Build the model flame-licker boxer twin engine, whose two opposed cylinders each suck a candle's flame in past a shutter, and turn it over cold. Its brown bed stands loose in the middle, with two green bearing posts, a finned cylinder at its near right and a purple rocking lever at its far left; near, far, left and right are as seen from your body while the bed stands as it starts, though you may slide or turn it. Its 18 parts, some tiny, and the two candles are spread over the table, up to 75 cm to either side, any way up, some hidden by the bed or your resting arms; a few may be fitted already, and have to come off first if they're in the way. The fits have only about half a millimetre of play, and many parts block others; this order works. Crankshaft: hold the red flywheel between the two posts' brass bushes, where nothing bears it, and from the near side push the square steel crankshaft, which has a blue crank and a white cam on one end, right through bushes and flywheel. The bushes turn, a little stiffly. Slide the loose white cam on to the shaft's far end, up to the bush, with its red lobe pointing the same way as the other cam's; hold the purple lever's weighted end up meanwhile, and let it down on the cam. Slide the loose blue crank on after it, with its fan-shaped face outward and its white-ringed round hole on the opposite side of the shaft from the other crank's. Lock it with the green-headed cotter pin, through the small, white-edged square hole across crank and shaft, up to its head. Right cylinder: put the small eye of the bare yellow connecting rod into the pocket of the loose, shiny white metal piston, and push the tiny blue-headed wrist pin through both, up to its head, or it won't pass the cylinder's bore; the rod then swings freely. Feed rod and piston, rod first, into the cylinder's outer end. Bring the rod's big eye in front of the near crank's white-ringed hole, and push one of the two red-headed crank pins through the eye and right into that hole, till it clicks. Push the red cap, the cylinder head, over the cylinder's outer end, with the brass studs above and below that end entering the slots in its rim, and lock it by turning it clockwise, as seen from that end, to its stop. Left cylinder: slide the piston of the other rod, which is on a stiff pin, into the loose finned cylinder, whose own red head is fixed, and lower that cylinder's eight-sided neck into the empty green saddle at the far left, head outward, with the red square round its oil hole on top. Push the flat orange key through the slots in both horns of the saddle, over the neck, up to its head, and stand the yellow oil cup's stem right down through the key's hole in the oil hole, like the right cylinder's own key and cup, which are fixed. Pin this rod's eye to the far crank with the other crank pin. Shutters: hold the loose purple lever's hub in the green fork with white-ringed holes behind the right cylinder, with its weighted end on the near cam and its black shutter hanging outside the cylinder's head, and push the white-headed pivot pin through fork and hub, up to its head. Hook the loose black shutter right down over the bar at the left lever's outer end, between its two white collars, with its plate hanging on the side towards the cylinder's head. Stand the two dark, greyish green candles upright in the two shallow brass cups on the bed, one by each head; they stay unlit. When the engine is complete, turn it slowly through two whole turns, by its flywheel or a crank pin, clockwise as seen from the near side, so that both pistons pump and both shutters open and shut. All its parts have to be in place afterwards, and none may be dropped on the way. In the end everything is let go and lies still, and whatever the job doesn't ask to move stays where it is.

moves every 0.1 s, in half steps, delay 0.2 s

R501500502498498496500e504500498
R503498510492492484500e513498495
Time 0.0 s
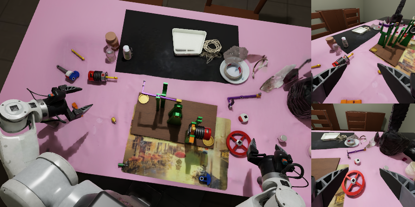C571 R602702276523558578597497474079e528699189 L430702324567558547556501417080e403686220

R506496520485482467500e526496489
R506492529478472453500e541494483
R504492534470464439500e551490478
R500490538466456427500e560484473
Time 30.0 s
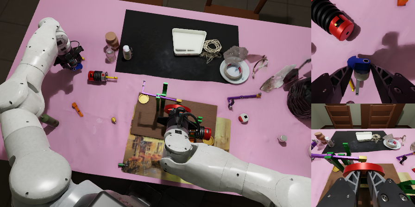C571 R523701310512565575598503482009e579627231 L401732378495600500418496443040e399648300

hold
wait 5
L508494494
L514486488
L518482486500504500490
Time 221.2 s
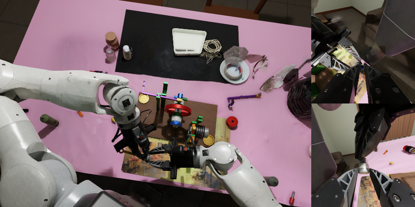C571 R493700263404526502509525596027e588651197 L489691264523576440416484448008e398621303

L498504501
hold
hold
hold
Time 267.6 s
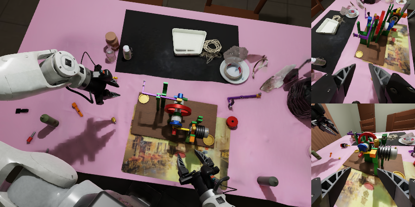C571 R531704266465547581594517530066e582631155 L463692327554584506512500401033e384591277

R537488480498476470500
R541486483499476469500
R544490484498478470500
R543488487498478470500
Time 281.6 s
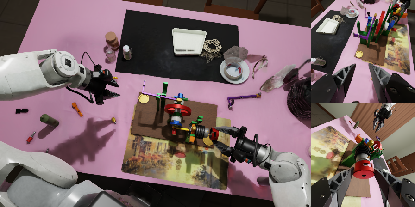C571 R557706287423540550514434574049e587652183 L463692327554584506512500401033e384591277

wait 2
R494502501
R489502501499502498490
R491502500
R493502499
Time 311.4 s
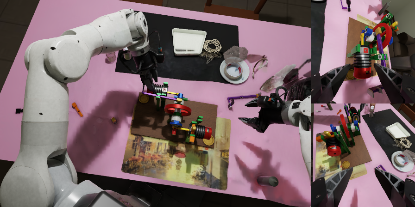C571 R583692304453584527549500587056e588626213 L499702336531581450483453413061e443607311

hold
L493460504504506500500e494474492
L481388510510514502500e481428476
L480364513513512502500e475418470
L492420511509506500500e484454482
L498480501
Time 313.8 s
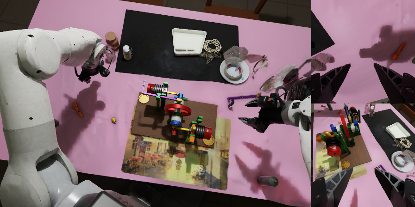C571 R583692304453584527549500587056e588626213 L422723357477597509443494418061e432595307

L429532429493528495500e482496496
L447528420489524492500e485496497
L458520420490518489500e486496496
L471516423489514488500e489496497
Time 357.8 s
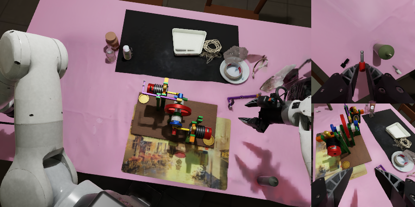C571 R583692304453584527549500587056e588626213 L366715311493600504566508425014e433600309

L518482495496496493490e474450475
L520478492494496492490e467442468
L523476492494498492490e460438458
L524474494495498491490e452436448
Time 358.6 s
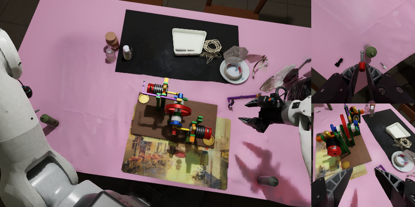C571 R583692304453584527549500587056e588626213 L373706307501600494567495426014e419580293

L512474501502504495490e429466416
L509476504503504496490e428478414
L504478507504504498490e428490414
L502478512506504499490e430500415
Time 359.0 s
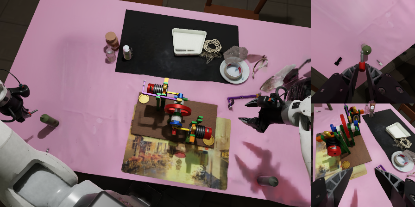C571 R583692304453584527549500587056e588626213 L374701306502600492564493424014e407573279

L498480517507504501490e432510418
L497482520508504503490e438520424
L496484522511502503490e444526432
L494484523511500503490e451528440
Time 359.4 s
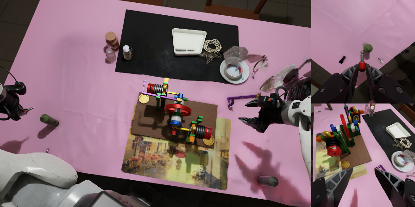C571 R583692304453584527549500587056e588626213 L372696308498600495561497421014e393574261

L496486522511500503490e458530450
L496488522511500503490e464530458
L498490517508500503490e472526467
L500494513e480522479
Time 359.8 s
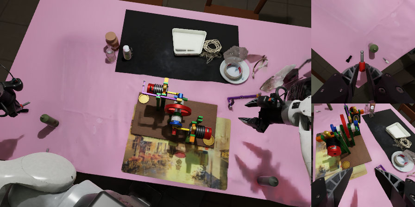C571 R583692304453584527549500587056e588626213 L369693312494600502561505421014e385578251

L502498508503498501490e487514489
L500500504e495506496
hold
hold
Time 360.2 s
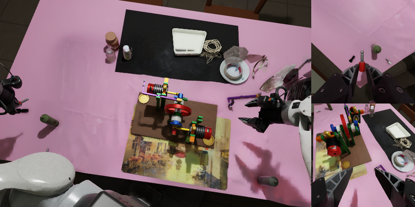C571 R583692304453584527549500587056e588626213 L369691314492600505562509422014e381581247

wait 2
L514500509501504497490e500500504
L553498531504512491490e501500515
L608494559509522482490e504498529
L658488573512530476490e506498542
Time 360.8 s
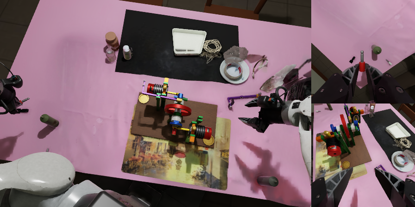C571 R583692304453584527549500587056e588626213 L371691316494600506560509421014e381582248

L696484569513536468490e508500550
L723478555511540465490e510504553
L733472531509542461490e510506558
L730466508506540461490e510508553
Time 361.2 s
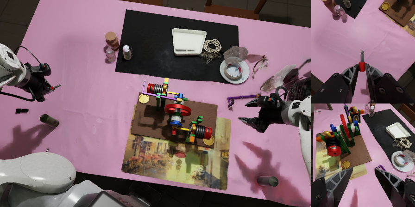C571 R583692304453584527549500587056e588626213 L405688329515598514544506410014e383582256

L709462485503534462490e510510549
L678462474503530467490e508510541
L632468471502522474490e507510530
L579480479499514485490e503506519
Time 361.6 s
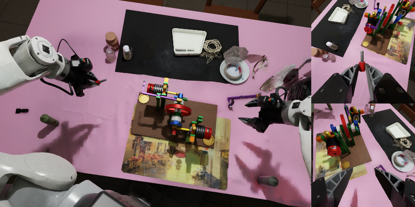C571 R583692304453584527549500587056e588626213 L449681330545589511520501402014e385583266

L531492490499506494490e502504508
L507498496
hold
hold
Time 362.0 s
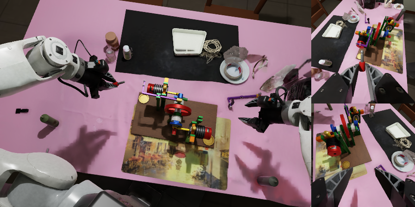C571 R583692304453584527549500587056e588626213 L463677327554584507512500401014e385584269

hold
L502498504e501500502
L500496513505504502490e508496507
L500492530512512505490e515490512
L500488543516518510490e525484521
L507484553519524510490e533482528
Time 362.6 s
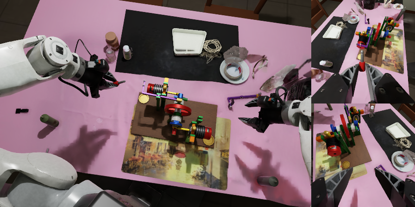C571 R583692304453584527549500587056e588626213 L464677329553584508508504400014e387583271

L515480558521530514490e543480534
L523480560524536515490e551482541
L536482560524542517490e557484549
L549488555524548519490e566492556
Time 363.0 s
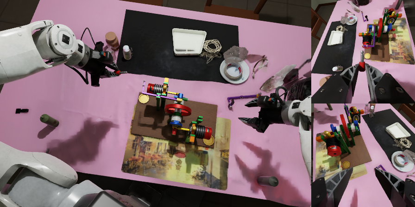C571 R583692304453584527549500587056e588626213 L467672341548587510485519403014e395580277

L566492549521556518490e573498561
L580502540518560518490e577508566
L588512530516562518490e582518565
L597522517514564518490e585530566
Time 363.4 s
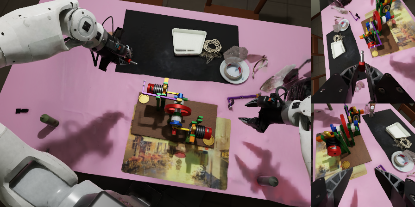C571 R583692304453584527549500587056e588626213 L477670349541591508452529417014e406579287

L603532507510564515490e584542565
L605542497507562512490e583554563
L601550490503558510490e580564557
L593556483502554508490e576572550
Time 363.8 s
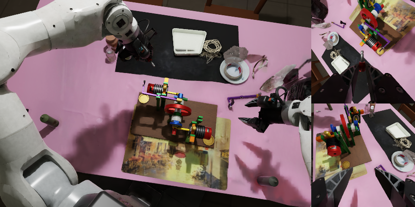C571 R583692304453584527549500587056e588626213 L499676352531595499414527457014e425587301

L585562480499550507490e571580544
L577566475496546505490e566584535
L567568476495538503490e560586527
L551568478495532503490e549582520
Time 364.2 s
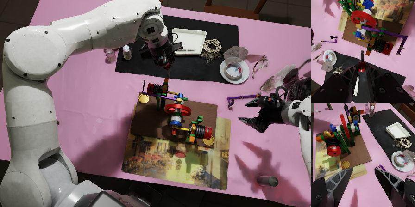C571 R583692304453584527549500587056e588626213 L514685349524597490403523488014e437600309

L540566477494526501490e541578513
L532562479494522501490e533572507
L522556482494516501490e527564504
L515548485493512499490e521552500
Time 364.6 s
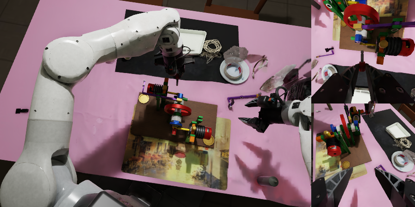C571 R583692304453584527549500587056e588626213 L523698344519597482403521511014e447615313

L508536489496508500490e513538500
L503522494e508522498
L503510496e504508500
hold
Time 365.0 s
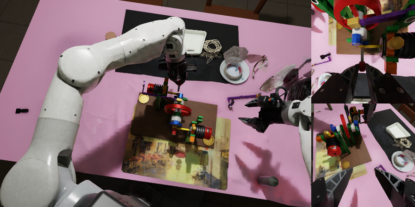C571 R583692304453584527549500587056e588626213 L526706342517596477404521518014e451624313

hold
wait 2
L499500498
L497502495502502499490
L497502490
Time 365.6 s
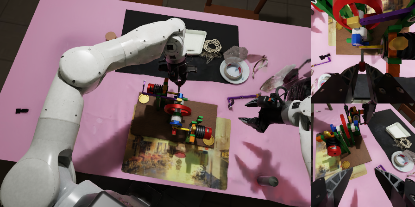C571 R583692304453584527549500587056e588626213 L526707341517596477404521518014e451625313

L495500491
L497498490
L497498490
L496498493
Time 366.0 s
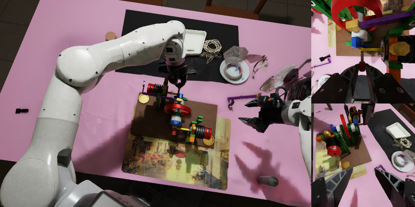C571 R583692304453584527549500587056e588626213 L526707339517596478404521519014e449624313

L501492497
L504486500
L509482500
L511482499
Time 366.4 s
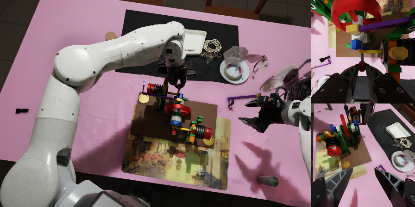C571 R583692304453584527549500587056e588626213 L526707338517596478404521519014e449624313

L511482499
L511482499
L509488500
L504494500
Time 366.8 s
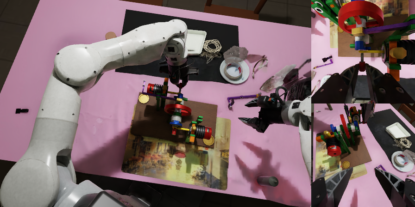C571 R583692304453584527549500587056e588626213 L527704338516596478404521519014e450623313

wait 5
L500498500
L500498500
L500498496
L498498492
L500500491
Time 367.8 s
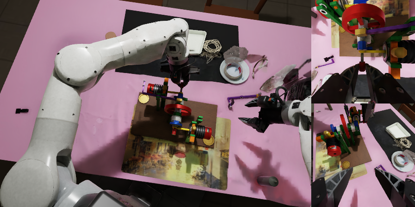C571 R583692304453584527549500587056e588626213 L528703338517596478404521519014e450622313

L499500494
L499500494
L498500492
L499502494
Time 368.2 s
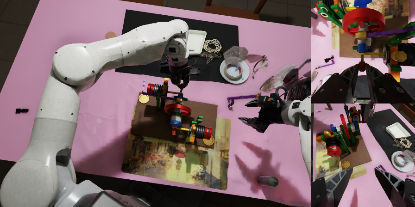C571 R583692304453584527549500587056e588626213 L528703336517596478404521519014e449622313

L499502494
L497502495
L497500495
L497500495
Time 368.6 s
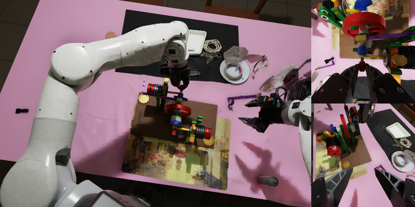C571 R583692304453584527549500587056e588626213 L528703335517596478404521519014e448621313

L499502494
L498502492
L498502492
L499502494
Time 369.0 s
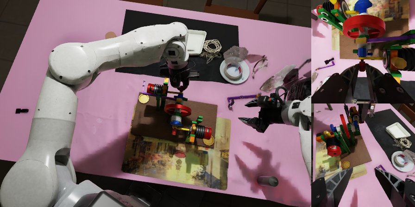C571 R583692304453584527549500587056e588626213 L527702334517596478404521519014e447621314

hold
hold
hold
hold
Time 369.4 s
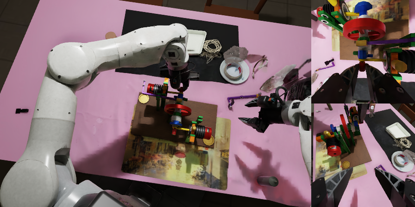C571 R583692304453584527549500587056e588626213 L527703333517596478404521519014e446621314

L498502501500500500514
L498502501500500500507
L498500501500500500505
L497500499
L500500500
L500502500
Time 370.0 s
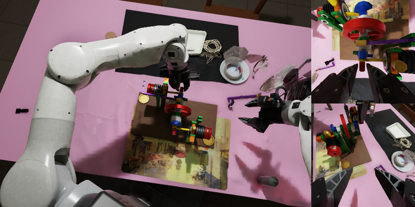C571 R583692304453584527549500587056e588626213 L527703333517596478404522519022e446621314

hold
L499498503
L499494503
L496486505
L497478506
L495474507
